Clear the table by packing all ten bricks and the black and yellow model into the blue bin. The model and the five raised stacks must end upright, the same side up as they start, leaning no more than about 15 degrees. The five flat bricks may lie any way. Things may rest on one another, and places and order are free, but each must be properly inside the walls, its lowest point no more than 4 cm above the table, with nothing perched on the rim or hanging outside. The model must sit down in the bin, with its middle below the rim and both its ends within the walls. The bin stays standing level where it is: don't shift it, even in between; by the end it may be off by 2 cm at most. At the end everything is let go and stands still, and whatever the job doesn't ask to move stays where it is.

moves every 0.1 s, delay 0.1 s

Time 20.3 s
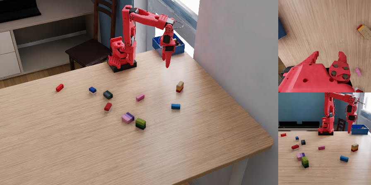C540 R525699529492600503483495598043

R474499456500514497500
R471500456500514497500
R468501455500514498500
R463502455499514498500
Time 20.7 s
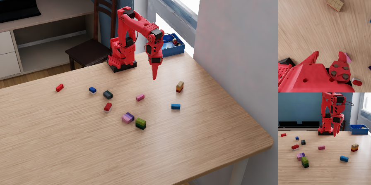C540 R513699510497600504501496600043

R458505456499514499500
R451507459499514499500
R445509461499514499500
R446510469500513500500
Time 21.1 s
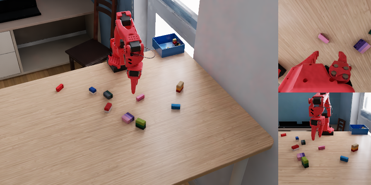C540 R494701492500600502519498598043

R449511476501511500500
R464509486501507500500
R477508494502504500500
R490504497
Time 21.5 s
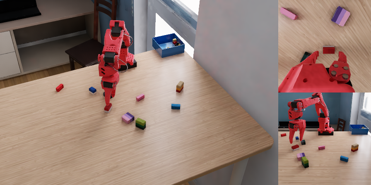C540 R476704482500600498532502595043

R496503499501501500500
hold
R501502502
R501501502
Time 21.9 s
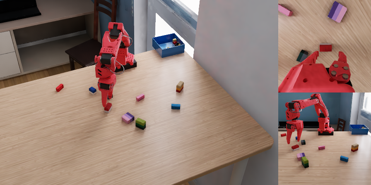C540 R474704481500600498533502594043

R501501502
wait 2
R500507502502500500500
R500513504
R500516503
R500515501
R500511500
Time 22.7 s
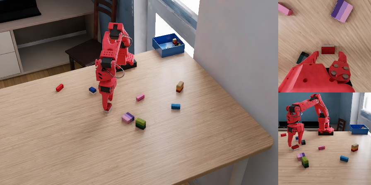C540 R475709482500600500533500595043

R500508500
R499504500501501500460
R499503500501501500460
R500502500500500500470
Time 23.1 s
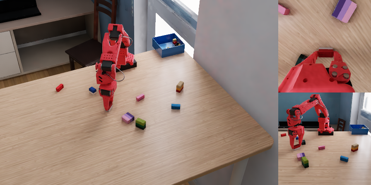C540 R475712482501600501533499594031

R500502501500500500471
R500501500500500500471
R499501500500501500471
R500492499499500500490
R501483497
R511469501499499500490
R520457504498498500490
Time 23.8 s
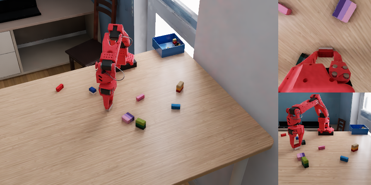C540 R475709483501600502533498594031

R539466514497494500490
R554480524498491500490
R559492536500489500490
R558496539498489500490
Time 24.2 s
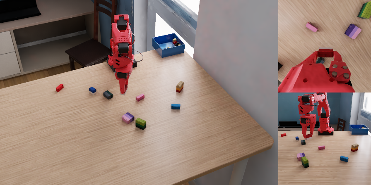C540 R491698491500600502526498596031

R552498543498488500490
R546498544498487499490
R540498545498487499490
R537498546499487499490
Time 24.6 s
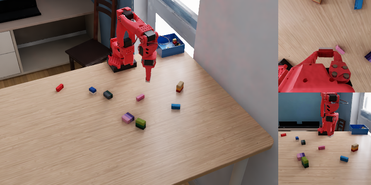C540 R512697508499600502511498599031

R534498545499488499490
R531499546499488499490
R527499549499488500490
R524499551500488501490
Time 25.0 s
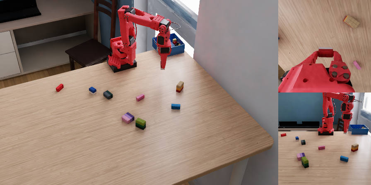C540 R525697527499600501496499600031

R522499554500488500490
R520500557499488499490
R516501563500487500490
R512501568499487500490
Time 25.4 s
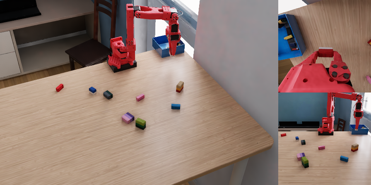C540 R535697549501600500481500598031

R505502566499489501490
R500503563499490500490
R497503546500493500490
R496502531500495500490
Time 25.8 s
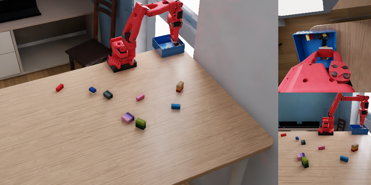C540 R537699575501600500468500595031

R497500514
R497500506
R498499501
R498499501
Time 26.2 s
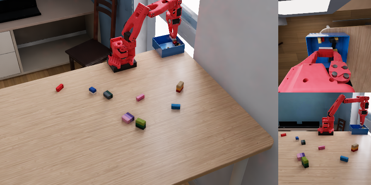C540 R537699581501600500465500594031

R498499502
R498499501
R499499501
hold
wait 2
